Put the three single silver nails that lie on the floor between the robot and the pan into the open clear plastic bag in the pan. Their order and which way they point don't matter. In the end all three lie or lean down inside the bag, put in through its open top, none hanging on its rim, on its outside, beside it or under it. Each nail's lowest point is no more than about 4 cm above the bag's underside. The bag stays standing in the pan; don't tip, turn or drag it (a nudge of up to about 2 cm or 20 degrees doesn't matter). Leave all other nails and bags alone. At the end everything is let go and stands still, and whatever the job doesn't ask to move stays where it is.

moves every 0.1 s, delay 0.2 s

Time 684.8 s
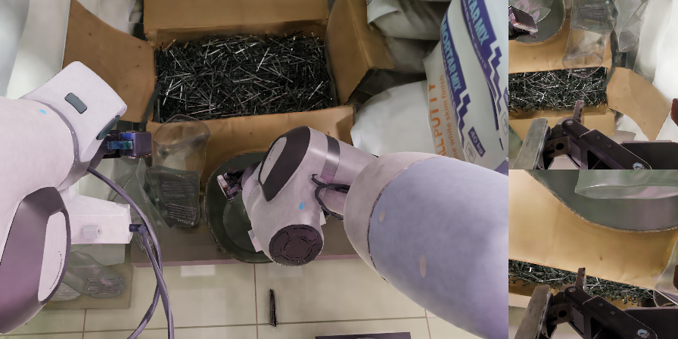C568 R501694335484574565408514462087e552564239 L450634314498589545400500496088e439590166

hold
hold
hold
hold
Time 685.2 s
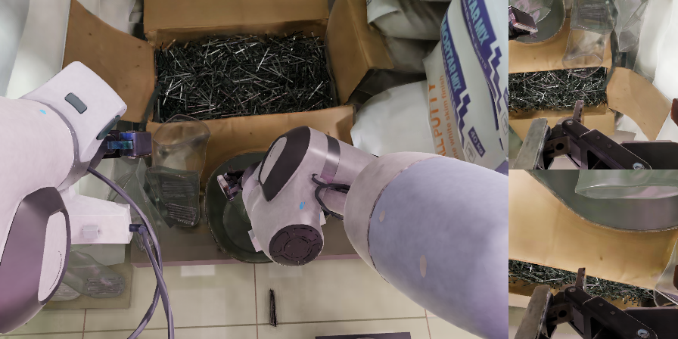C568 R501694335484574565408514462087e552564239 L450634314498589545400500496088e439590166

hold
hold
hold
hold
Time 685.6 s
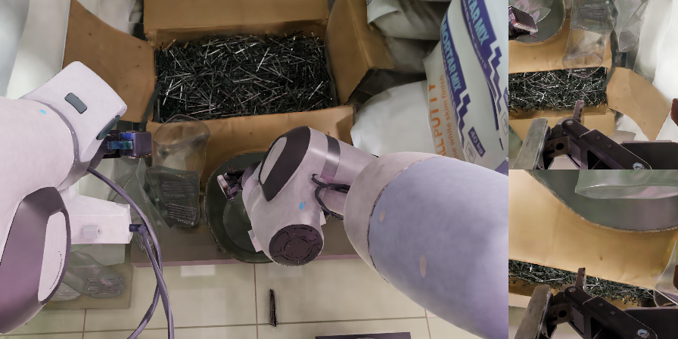C568 R501694335484574565408514462087e552564239 L450634314498589545400500496088e439590166

done
